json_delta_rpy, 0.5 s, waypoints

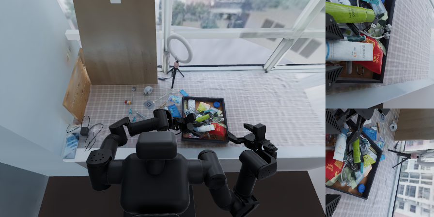R 268 -448 273, 75 31 -58, 38 -93 0, 108. L 340 -304 77, 10 -78 -62, -99 -12 0, 52. Camera -135 -24 1211, 50 -1 -87, -2 -100 0

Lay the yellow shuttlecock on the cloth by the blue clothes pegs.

{"right": {"position": {"x": 0.0, "y": 2.0, "z": 0.0}, "grip": 0.96}, "left": {"position": {"x": 31.7, "y": 89.4, "z": 70.0}, "rotation": {"roll": -1.9, "pitch": -1.7, "yaw": 19.8}, "grip": 0.50}}
